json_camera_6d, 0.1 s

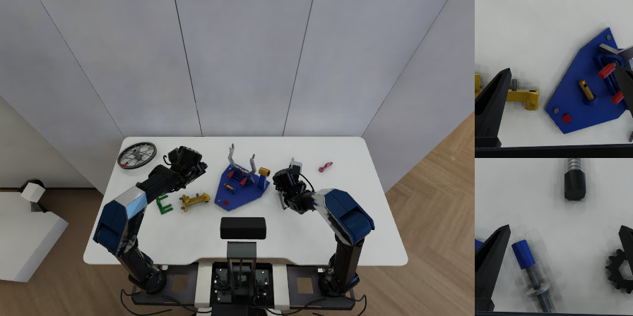R 216 91 1023, 15 -27 95, 97 21 -9, 96. L -160 57 942, 12 -3 99, 83 -54 -12, 95. Camera 951, -1 -57 -82
{"right": {"position": [0.216, 0.091, 1.023], "rotation": [0.172, -0.942, -0.289, 0.974, 0.206, -0.094], "gripper": 0.096}, "left": {"position": [-0.160, 0.057, 0.942], "rotation": [-0.541, -0.840, 0.044, 0.832, -0.542, -0.120], "gripper": 0.095}}

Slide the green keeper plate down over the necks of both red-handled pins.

{"right": {"position": [0.233, 0.063, 1.045], "rotation": [0.140, -0.953, -0.270, 0.977, 0.178, -0.121], "gripper": 0.097}, "left": {"position": [-0.175, 0.062, 0.942], "rotation": [-0.626, -0.775, 0.082, 0.769, -0.632, -0.095], "gripper": 0.097}}
